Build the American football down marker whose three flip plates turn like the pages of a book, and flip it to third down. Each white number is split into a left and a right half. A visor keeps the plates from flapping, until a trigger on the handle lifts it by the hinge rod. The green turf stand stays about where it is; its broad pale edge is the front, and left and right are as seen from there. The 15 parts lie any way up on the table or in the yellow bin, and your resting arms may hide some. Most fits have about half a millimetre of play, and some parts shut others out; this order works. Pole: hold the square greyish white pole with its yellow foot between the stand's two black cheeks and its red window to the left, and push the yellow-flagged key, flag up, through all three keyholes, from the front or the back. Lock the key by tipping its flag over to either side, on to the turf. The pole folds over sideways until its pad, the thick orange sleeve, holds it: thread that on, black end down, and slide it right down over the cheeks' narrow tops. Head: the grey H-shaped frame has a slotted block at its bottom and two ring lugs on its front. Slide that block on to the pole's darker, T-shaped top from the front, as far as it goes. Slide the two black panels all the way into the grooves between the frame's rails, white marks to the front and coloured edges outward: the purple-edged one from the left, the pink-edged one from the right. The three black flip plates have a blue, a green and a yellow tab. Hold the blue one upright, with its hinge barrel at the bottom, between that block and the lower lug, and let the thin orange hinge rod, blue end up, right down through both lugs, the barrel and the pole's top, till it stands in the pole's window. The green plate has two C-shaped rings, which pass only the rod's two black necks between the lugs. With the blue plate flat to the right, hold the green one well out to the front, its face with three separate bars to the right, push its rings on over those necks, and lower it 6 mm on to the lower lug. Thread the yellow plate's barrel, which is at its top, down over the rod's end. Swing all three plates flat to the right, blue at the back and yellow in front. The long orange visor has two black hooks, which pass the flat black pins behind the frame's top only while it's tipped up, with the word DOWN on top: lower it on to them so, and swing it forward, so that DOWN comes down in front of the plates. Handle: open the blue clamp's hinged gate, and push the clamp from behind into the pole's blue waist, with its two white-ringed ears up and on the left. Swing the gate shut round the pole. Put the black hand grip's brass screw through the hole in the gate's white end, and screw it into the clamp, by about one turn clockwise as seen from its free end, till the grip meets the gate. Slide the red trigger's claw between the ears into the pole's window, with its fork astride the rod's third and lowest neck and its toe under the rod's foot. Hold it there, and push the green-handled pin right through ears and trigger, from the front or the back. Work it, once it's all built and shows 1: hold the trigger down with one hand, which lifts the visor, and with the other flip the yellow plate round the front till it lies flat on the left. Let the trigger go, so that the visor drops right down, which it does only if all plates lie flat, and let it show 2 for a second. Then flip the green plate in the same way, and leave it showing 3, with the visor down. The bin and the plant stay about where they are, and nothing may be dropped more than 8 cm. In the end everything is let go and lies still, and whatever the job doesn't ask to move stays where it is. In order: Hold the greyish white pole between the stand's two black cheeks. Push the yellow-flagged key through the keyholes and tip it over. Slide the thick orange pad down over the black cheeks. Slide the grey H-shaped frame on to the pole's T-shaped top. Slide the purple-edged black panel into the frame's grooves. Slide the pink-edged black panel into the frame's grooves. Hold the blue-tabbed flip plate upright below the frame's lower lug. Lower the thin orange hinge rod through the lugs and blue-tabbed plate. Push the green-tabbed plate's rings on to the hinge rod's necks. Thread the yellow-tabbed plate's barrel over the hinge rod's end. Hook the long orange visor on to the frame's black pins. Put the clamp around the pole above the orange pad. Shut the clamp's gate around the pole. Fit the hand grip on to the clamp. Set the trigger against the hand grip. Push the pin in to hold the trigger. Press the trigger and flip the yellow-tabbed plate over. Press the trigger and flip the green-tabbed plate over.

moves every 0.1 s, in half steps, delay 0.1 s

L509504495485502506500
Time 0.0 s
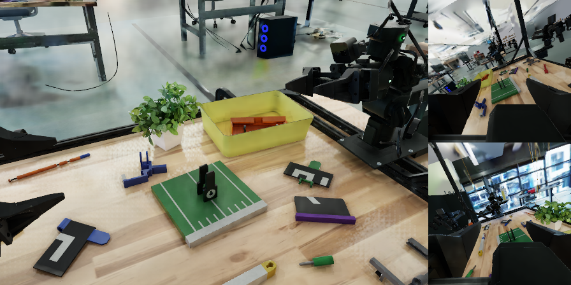C533 R539559381408496462463530588080 L451563329591505540536538415080

L520504490471504515500
L544514479452504527490
L560522472440500536490
L580542462438492545486
L591558456440488551491
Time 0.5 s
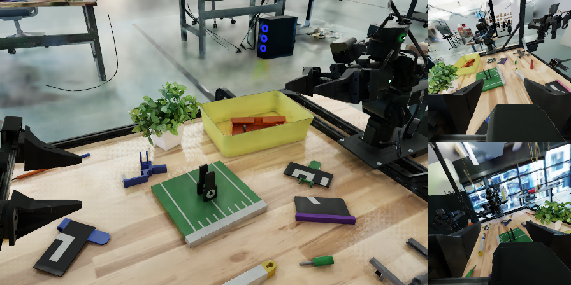C533 R539559381408496462463530588080 L461567324587538531529512405070

L594576450453484551488
L588588445463482551492
L576596438478480544490
L564602442485478540493
L542584452492484529493
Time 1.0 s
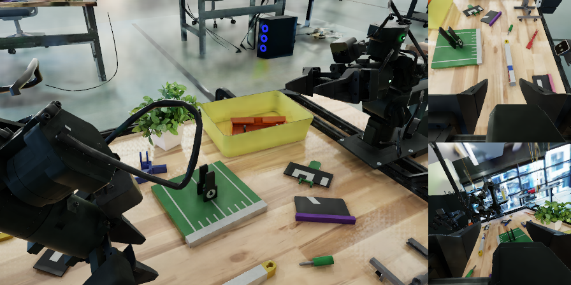C533 R539559381408496462463530588080 L483593309552582523544497410052

L529564464496488522500
L513534481499494511500
L505510494
hold
hold
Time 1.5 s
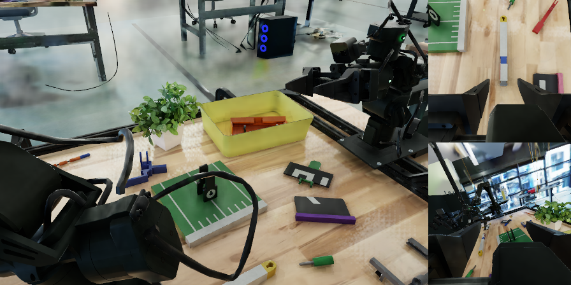C533 R539559381408496462463530588080 L486601305542588524550500413048

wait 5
L512516505
L523534508503500497500
L528542510
L526540511503500497500
L516522506
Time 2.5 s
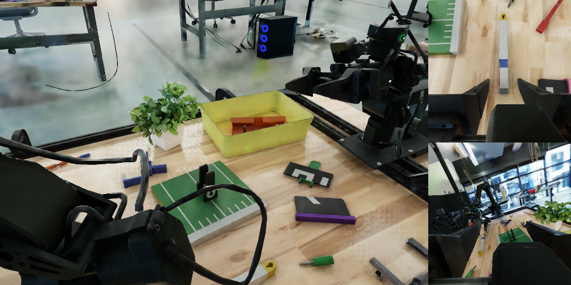C533 R539559381408496462463530588080 L490607307543586525549501413048

L506508500
L500502500
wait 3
L502502501
L503506503
L506508505
L505508503
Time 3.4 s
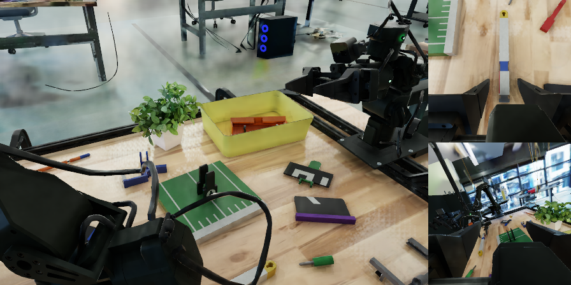C533 R539559381408496462463530588080 L492610308544586526550501413048

L502508501
L502508499
L502508499
L500508500
L498506501
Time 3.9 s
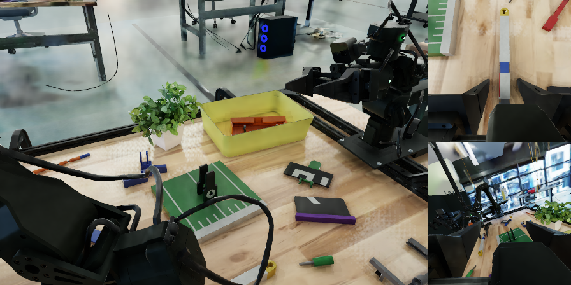C533 R539559381408496462463530588080 L493612308544586526550501413048

hold
hold
L500500500
L500500500
hold
hold
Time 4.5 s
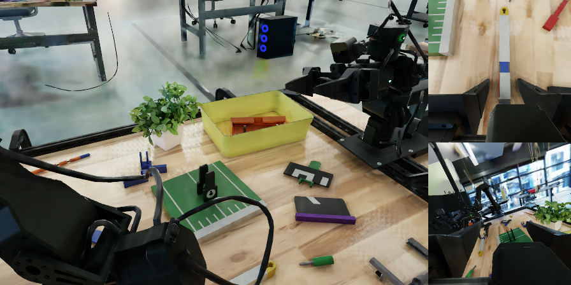C533 R539559381408496462463530588080 L493612308544586526550501413048

hold
L502498499
L500498500500500500460
L500500500500500500460
L500500500500500500464
L500498500500500500483
L502498499499500498483
